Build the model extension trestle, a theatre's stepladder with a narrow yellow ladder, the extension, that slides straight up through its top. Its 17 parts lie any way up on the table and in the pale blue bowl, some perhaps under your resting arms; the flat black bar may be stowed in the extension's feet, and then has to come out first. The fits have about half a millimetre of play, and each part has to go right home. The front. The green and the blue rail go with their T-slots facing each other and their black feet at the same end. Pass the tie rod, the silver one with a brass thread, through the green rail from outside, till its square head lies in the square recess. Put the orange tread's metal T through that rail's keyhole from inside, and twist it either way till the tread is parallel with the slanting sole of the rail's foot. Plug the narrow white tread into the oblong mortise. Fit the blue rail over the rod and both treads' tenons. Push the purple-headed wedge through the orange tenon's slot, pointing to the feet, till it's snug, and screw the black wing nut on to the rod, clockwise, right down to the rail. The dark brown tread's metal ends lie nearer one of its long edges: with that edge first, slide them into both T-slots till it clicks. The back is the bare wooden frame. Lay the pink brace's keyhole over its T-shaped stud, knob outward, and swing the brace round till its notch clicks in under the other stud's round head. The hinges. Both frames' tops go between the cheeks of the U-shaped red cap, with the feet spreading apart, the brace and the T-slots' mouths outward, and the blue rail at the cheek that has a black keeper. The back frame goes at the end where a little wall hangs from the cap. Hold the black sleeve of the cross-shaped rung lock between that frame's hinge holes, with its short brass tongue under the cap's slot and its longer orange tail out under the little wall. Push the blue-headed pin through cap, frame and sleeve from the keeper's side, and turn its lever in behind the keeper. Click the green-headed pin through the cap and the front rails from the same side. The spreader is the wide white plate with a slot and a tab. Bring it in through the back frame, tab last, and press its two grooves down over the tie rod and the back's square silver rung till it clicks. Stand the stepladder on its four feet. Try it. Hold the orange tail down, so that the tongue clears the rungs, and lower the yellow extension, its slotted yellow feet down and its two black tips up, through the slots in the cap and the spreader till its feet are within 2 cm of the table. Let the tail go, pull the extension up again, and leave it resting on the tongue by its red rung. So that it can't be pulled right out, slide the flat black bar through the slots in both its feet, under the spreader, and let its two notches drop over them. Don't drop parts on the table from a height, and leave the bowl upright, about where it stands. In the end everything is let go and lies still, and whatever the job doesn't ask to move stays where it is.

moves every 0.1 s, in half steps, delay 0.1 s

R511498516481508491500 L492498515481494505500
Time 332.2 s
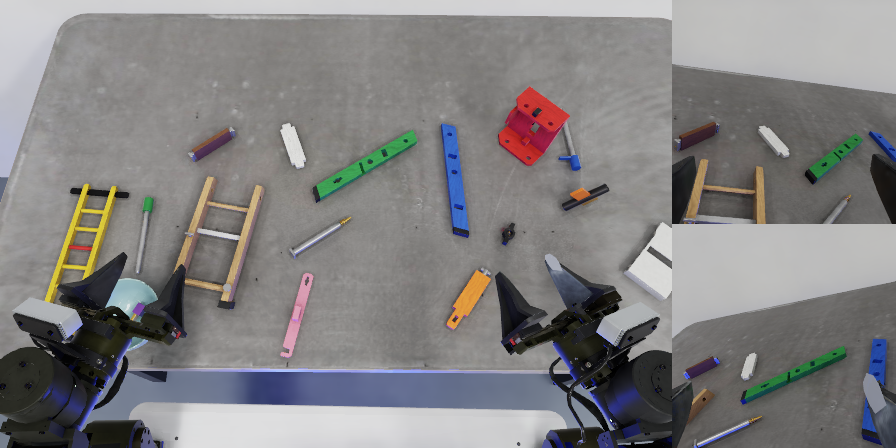C566 R555650302456514589585539536089 L442648303532516593593474473088

R522496533464514481500 L482498532463488510500
R533498545455518473500 L474498540455486517500
R535504544452518470500 L472502541453486519500
R533504543452516468500 L474504540453488524500
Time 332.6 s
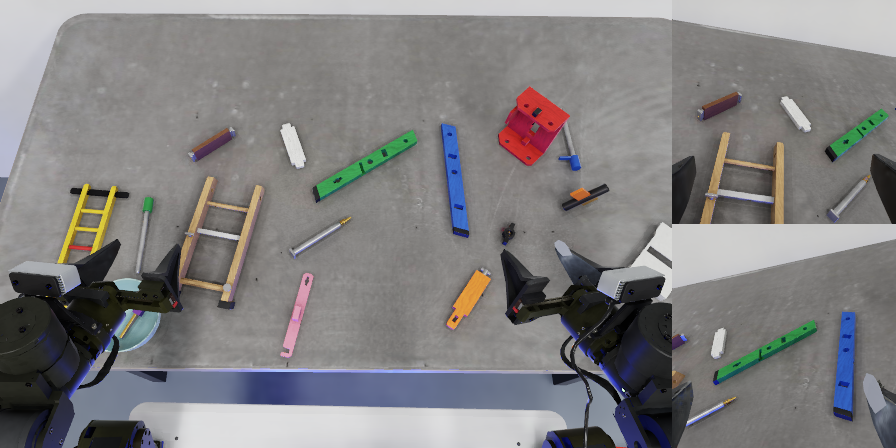C566 R559648309468542585592534518089 L438647310523543587596476486088

R534504540453514465500 L473504539453490525500
R535504538452510463500 L473504537453492525500
R535504536452508461500 L474504534453494525500
R532504535454504461500 L476504532454496527500
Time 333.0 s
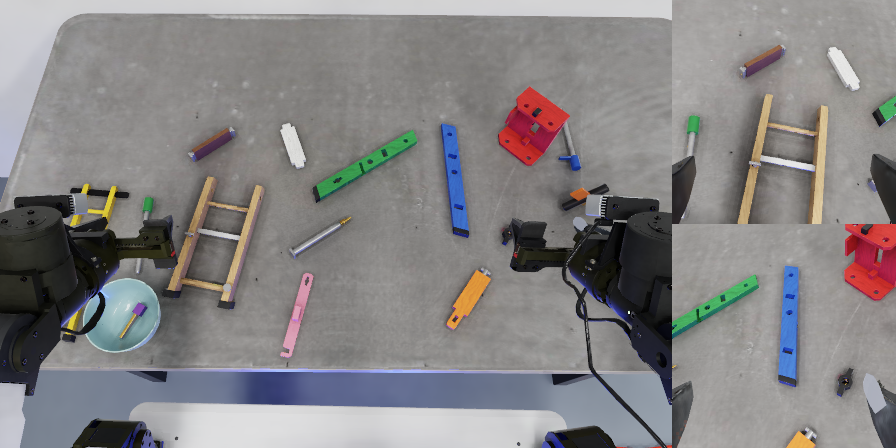C566 R565647318485570570598517504089 L434647319510570571599489497088

R533506530454502461500 L475504530454498527500
R523506514470500475500 L483506513470500519500
R513508501487500489500 L491504498488500508500
R505502496 L496500495
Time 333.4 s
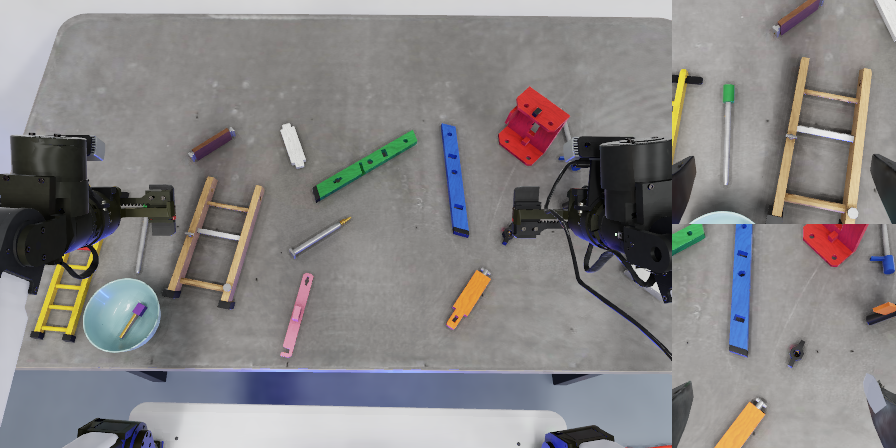C566 R568648322498584554600502502089 L431648322500584555600500499088

R503498503 L498496501
R503500503
R503500503
R503500503
R505500503
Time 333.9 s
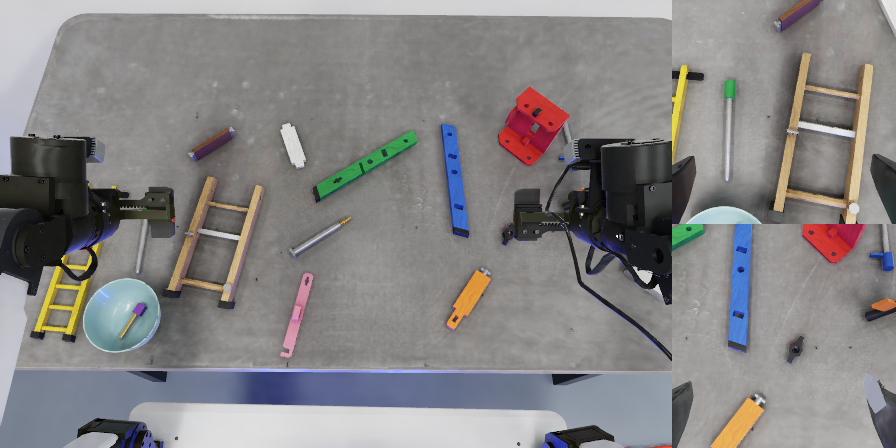C566 R568648322498584554600502502089 L431648322500583555600500499088

R503500503
R502498501
hold
hold
hold
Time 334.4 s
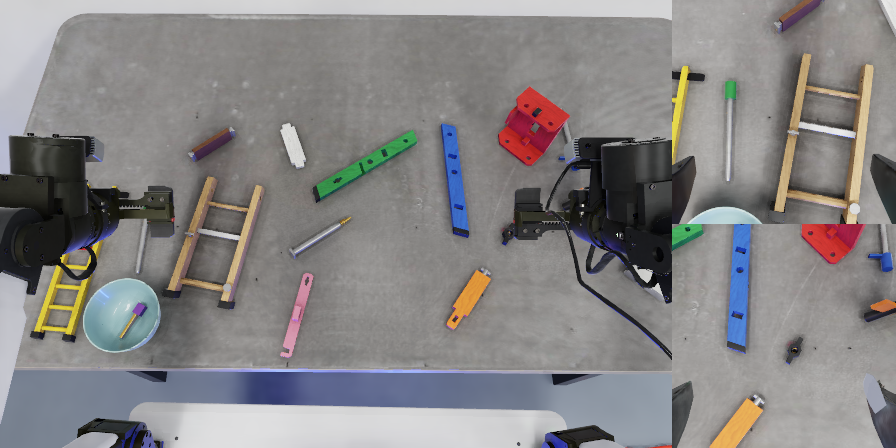C566 R569648322498584554600501502089 L431648322500583555600500499088

hold
L474532509497502503500
L447564517493504504500
L433584519490508503500
L433582521494510502500
L431578519498510501494
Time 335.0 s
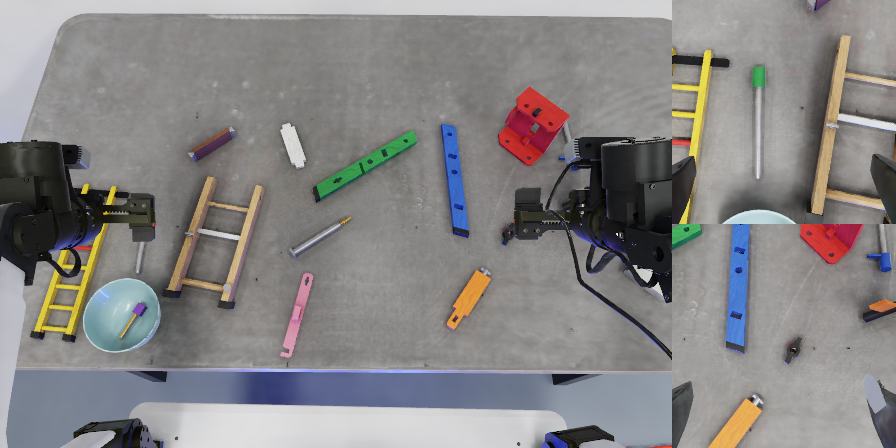C566 R569648322498584554600501502089 L417661325498587550600503499088

L430576515498512501494
L427574514500512500495
L427572514501512498500
L427572512503510497500
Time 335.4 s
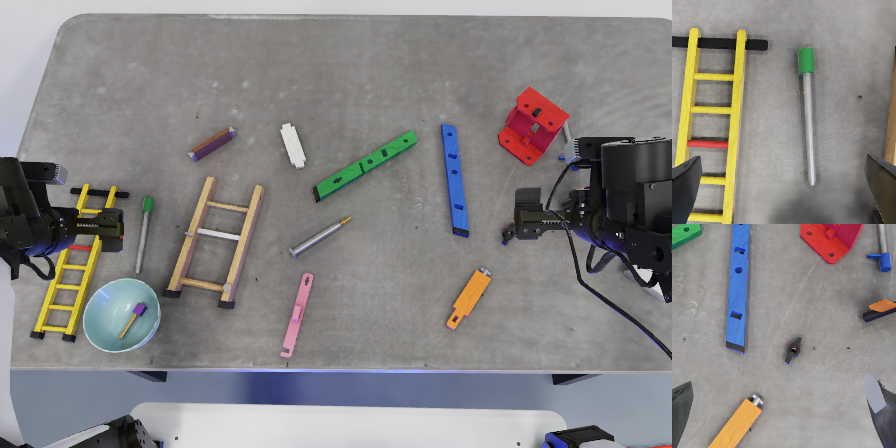C566 R569648322498584554600501502089 L402676326499588548600503496081

L427574512504510499500
L435576514504510499500
L442576516506508498500
L466564520506506498500
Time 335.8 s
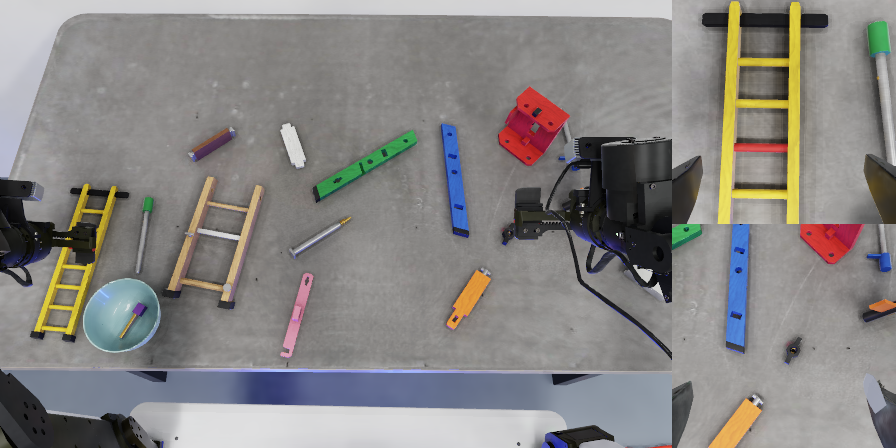C566 R569648322498584554600501501089 L387692328501588548600503493081

L484552523506506498500
L500528516503506497500
L506512507
L509504502
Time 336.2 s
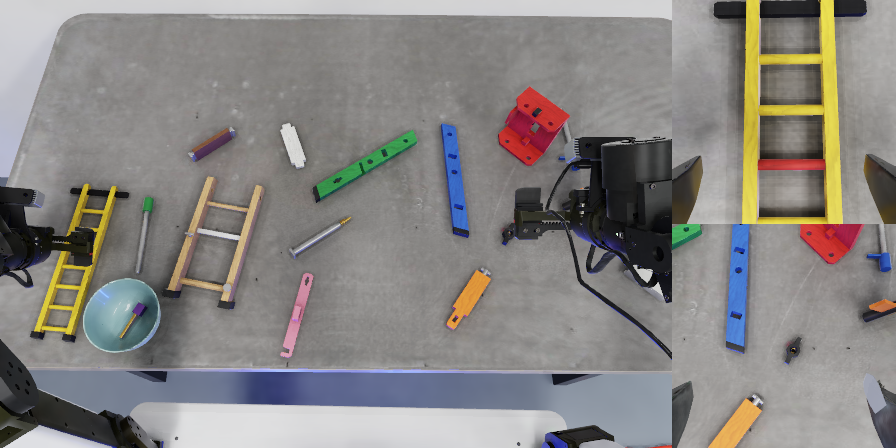C566 R569648322498584554600501501089 L385697331501587549600503491081

L509504502
L509504502
L509502502
L509502502
L506502500
L506504500
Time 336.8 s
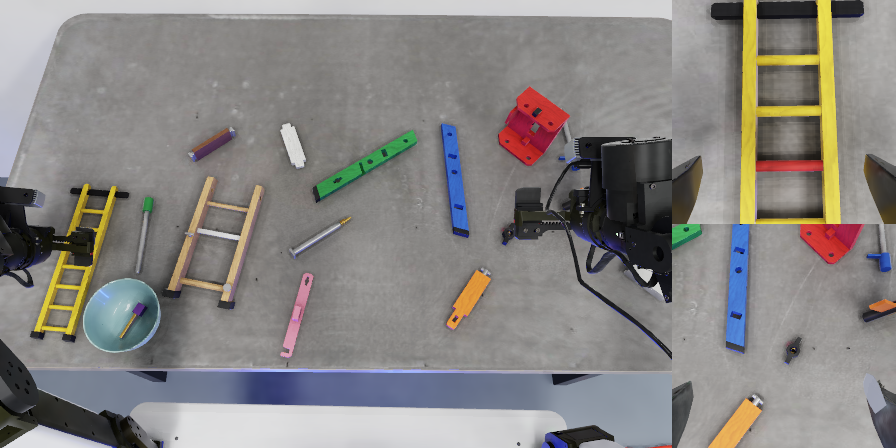C566 R569648322498584554600501501089 L385697331502587549600503490081

L506502500
L504502501
L506504500
L506502500
L504502501
L504502501
L506502500
L506502500
L504502501
L504502501
L504502501
L504502501
L504502501
L504500499
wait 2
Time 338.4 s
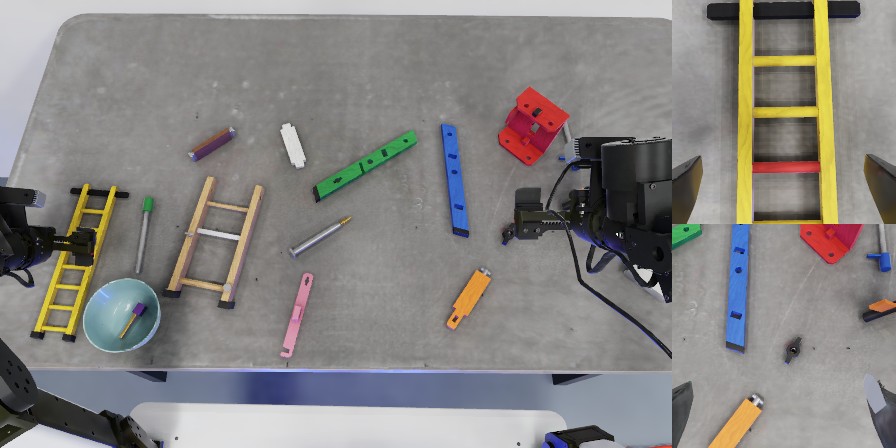C566 R569648322498584554600501501089 L386697331503587550599502490081

hold
L504518507
L506532513
L504530513
L501522512
L499520513
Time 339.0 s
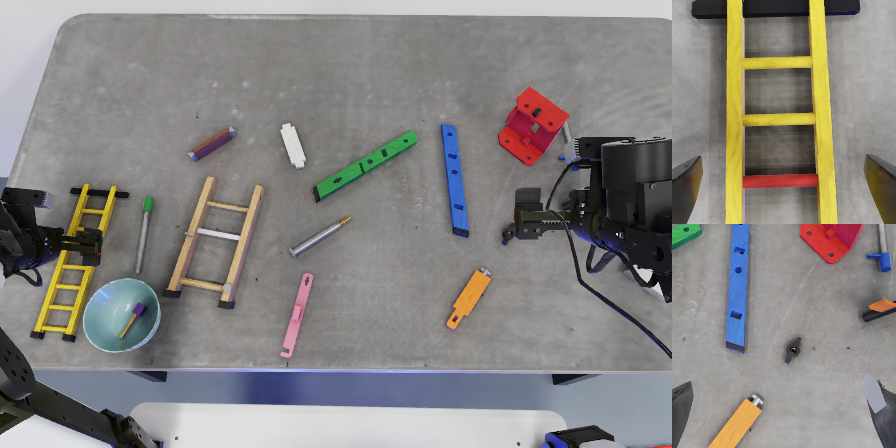C566 R569648322498584554600501501089 L387702334504586550599502489081

L501524510
L500522506
L497516505
L497514505
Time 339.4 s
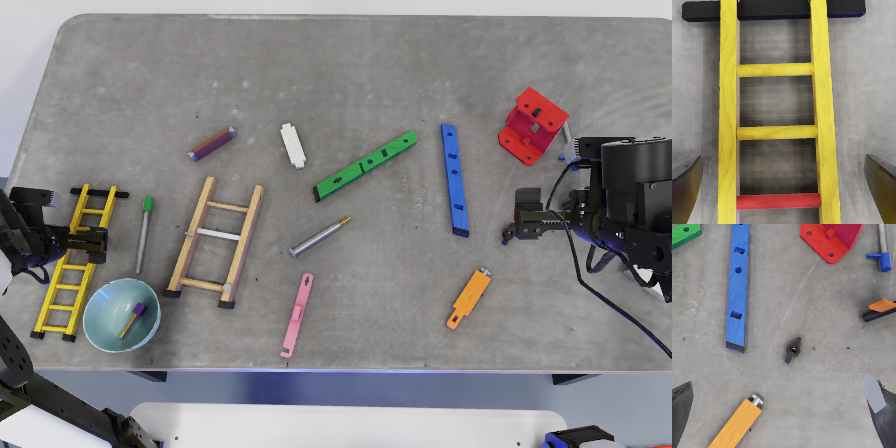C566 R569648322498584554600501501089 L387705335504586550599502489081

L500516506
L498516507
L497512505
L498508501
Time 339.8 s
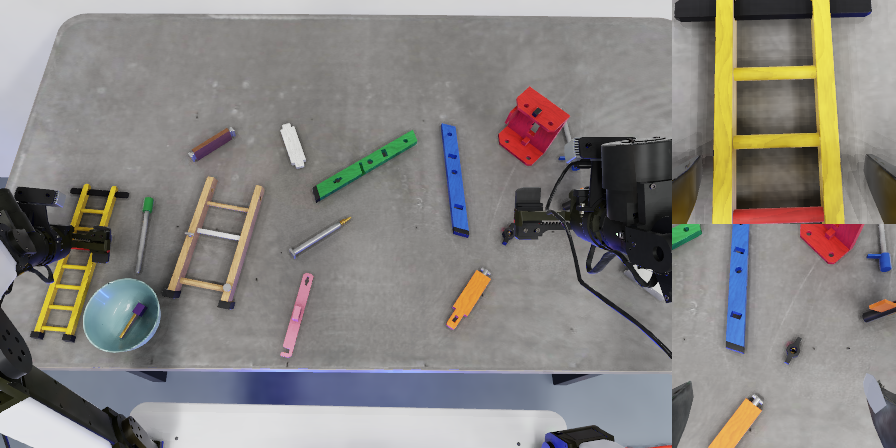C566 R569648322498584554600501501089 L387707336504586550599501489081

L498504501
L498504499500496500460
L498504499500496500460
L498504499498498501460
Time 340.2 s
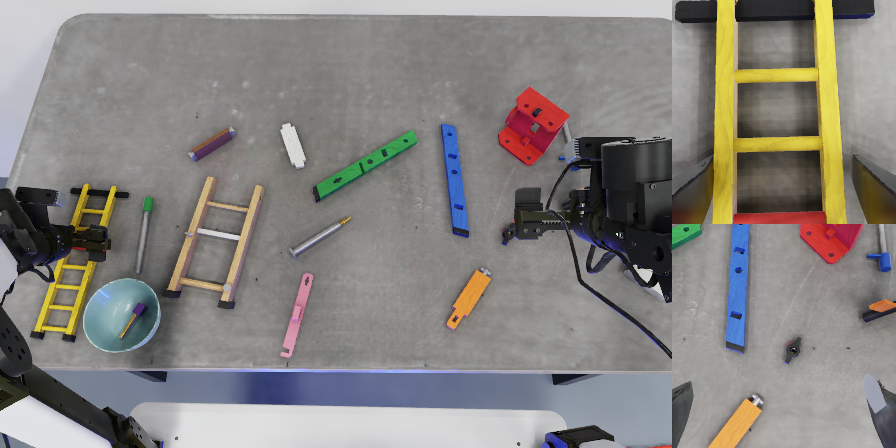C566 R569648322498584554600501501089 L387707337504586551599502489061

L499504498498498501460
L499504498498498499460
L499504498498498499460
L499504498
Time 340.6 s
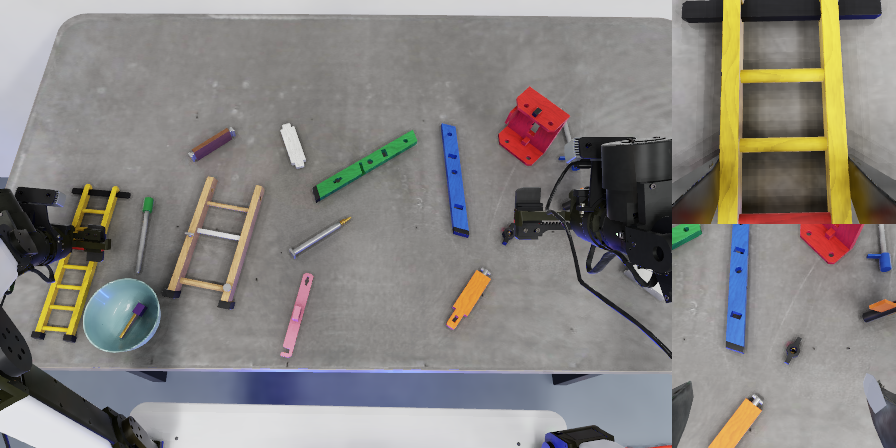C566 R569648322498584554600501501089 L387707337504586551599502490061

L499504498
L499504498
L499504496
L499504496
L501504496
L501504496
L499502496
L499504496
L499504496
L499502496
L499502496
L501504496
L501504496
L499504496
L499504496
L499502496
L499502496
L501504496
L501504496
L499504496
L499502496
L499504496
L501504496
L501502496
R461522511508492498500 L501480496
R421544522513486496500 L501458496
R397552526518482497478 L516430498501506502490
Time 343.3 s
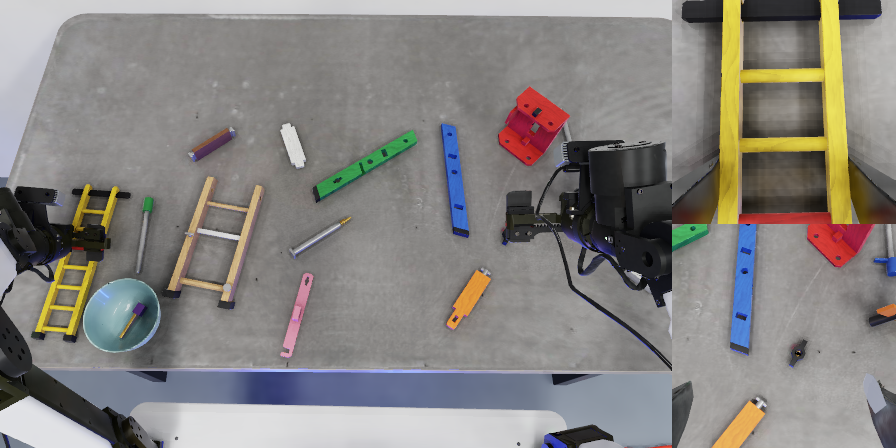C566 R559654323496582557600498510084 L388703336505587549600500490061

R393544527523486500478 L530414502503514503490
R392540522524486504465 L560418500502524501490
R389536518524486506476 L582428498500532500490
R388534515523486508470 L599444499500538500490
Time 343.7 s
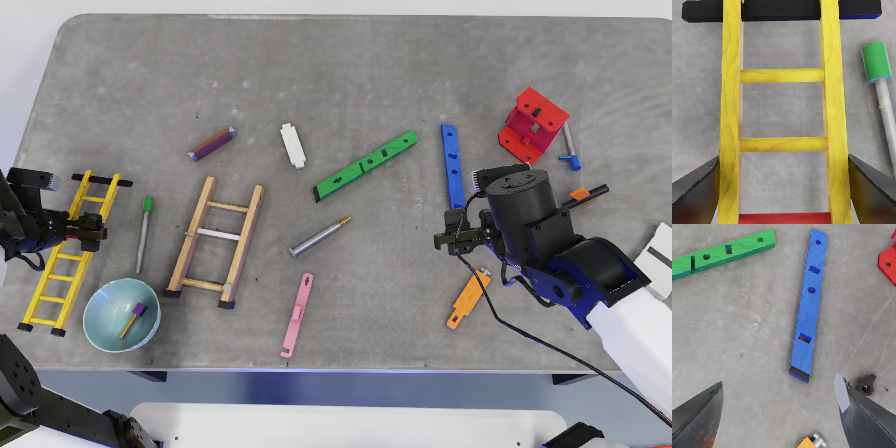C566 R541662326489575565598497520046 L397691336510587548598501479061

R387532511524486510482 L604452500502542499490
R385530505522486513490 L606460500504542499490
R384528501520486513500 L606464502504542501490
R385528497521486515500 L608470501504544501490
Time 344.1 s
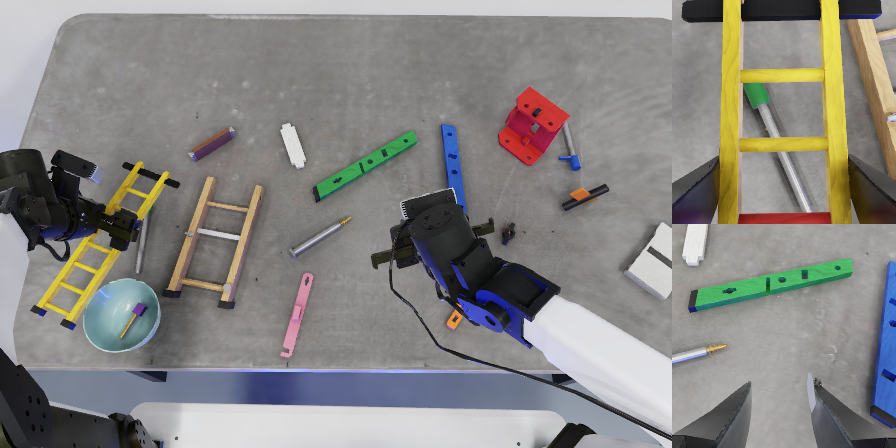C566 R519670326478566571595499531028 L417684335522587544589500454061

R387530496519486516500 L608474501504544499490
R390534499516486514500 L610478501504544499490
R395534502514486515500 L611480502504544499490
R420530512511492511500 L610488501504544499490
